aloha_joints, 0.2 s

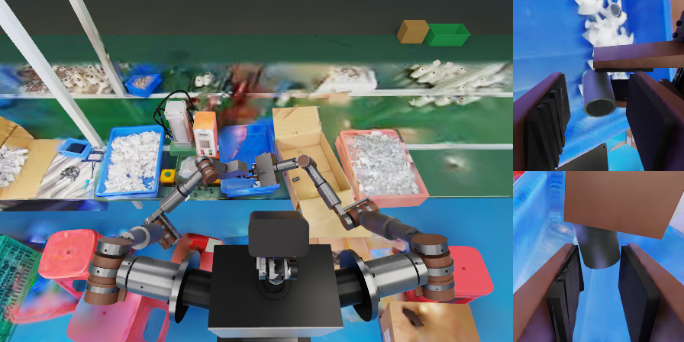R joints -53 93 78 -54 62 65 -105, 544 71 126, 8 85 -51, 87 18 45, 20. L joints -118 -86 128 -103 -24 83 -59, 532 99 151, 31 -51 -80, -8 -85 52, 31. Camera -189 49 1273, 55 -1 -84, -1 -100 1
[-2.052, -1.502, 2.241, -1.797, -0.413, 1.442, -1.037, 0.43, -0.918, 1.617, 1.356, -0.938, 1.085, 1.139, -1.838, 0.28]

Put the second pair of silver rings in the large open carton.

[-2.054, -1.490, 2.232, -1.844, -0.424, 1.484, -1.053, 0.42, -0.888, 1.617, 1.363, -0.894, 1.086, 1.138, -1.858, 0.17]
